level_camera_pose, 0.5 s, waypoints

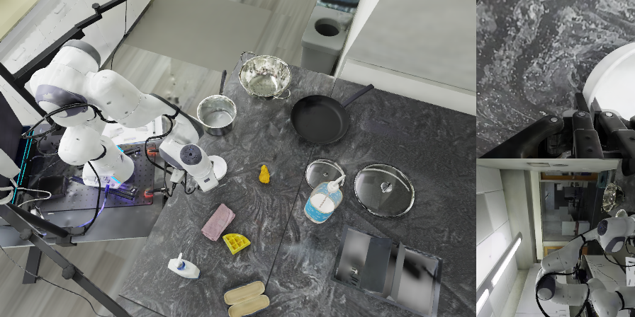R -152 1248 528, 5 99 16, 31 -17 94, 6. Camera 1291, -2 89 45, 100 2 0
R462812382505599516531483594006

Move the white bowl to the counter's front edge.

R462812382505599516531483594003
